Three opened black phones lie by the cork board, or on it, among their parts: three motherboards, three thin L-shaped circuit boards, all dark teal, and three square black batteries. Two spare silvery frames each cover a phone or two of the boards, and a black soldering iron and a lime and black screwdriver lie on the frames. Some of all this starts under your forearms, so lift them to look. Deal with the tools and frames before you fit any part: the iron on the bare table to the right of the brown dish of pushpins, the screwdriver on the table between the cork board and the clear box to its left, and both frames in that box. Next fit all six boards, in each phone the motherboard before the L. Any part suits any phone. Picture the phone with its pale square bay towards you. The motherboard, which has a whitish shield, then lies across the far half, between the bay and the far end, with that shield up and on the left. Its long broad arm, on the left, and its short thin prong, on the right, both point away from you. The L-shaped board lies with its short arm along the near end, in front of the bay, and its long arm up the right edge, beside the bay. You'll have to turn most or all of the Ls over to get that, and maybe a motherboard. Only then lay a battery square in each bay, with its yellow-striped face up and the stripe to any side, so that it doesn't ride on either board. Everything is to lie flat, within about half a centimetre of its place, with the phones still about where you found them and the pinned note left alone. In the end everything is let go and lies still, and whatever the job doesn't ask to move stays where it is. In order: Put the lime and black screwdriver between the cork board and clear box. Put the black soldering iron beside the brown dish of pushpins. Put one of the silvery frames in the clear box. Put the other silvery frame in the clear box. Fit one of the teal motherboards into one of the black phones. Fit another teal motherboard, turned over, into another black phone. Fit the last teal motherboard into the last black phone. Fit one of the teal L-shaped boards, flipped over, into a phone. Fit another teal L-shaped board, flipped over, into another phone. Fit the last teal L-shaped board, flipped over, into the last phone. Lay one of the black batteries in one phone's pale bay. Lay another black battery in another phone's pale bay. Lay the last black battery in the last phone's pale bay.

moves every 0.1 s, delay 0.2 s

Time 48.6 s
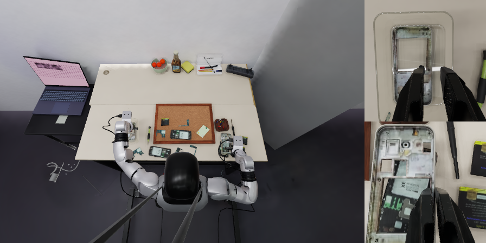C564 R571742327501576564600500499005e573706258 L416733354494590542600503508024e427685295

R460496510499480500496 L517500496500521500500
R458498509499478500496 L517501495499522500500
R471500505498484500496 L512501496500516500500
R472501505498485499496 L512502496499516501500
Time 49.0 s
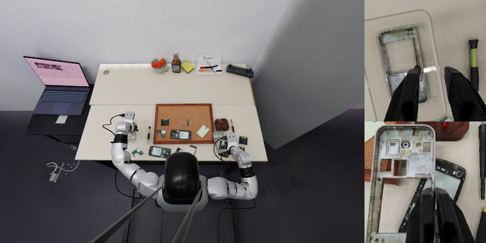C564 R558739332485576563598501522005e574705263 L422732352505590542599501486025e425684293

R468498508499483500496 L514499497501518500500
R474500506499486499496 L510501497500515501500
R474502505498485499496 L512499498501516500500
R469500507499483499496 L514500496500518500500
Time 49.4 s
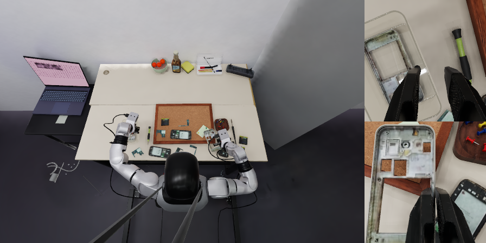C564 R547737335473576559591501540005e574703270 L426732351514590541595500467025e424683291

R475500506499486499496 L511498498501515500500
R474503506499486499496 L512498498501516500500
R468503508499483499496 L514498497501518500500
R473502508500486500496 L511498498501515500500
